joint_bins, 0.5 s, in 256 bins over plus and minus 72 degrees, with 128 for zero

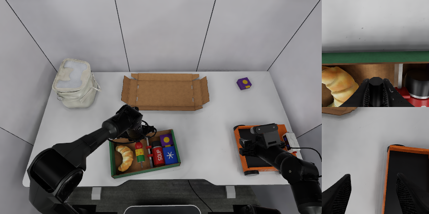R joints -9 52 -33 17 39 -29, 241 -302 192, 63 11 -77, 16 -99 0, 52. L joints -35 104 -70 3 56 -46, 293 111 87, 5 -1 -100, 19 -98 2, 15. Camera 10 19 856, 49 -1 -87, -1 -100 0

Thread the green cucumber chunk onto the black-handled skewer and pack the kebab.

128 128 128 128 128 128 133 128 132 132 128 120 127 0
